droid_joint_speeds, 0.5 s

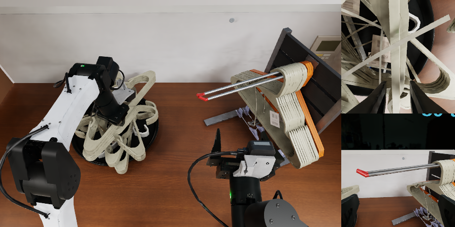R joints 55 37 30 22 58 -12, 244 -152 364, 99 -6 14, -6 -100 0, 95. L joints -8 118 113 -78 3 19, 419 184 165, 12 -8 -99, -46 -89 2, 29. Camera -7 -7 779, 60 2 -80, 1 -100 -1

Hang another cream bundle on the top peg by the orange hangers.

[0.00, 0.00, 0.00, 0.00, 0.00, 0.00, 0.00, 0.00, 0.00, 0.00, -0.01, -0.02, 0.00, 1.00]
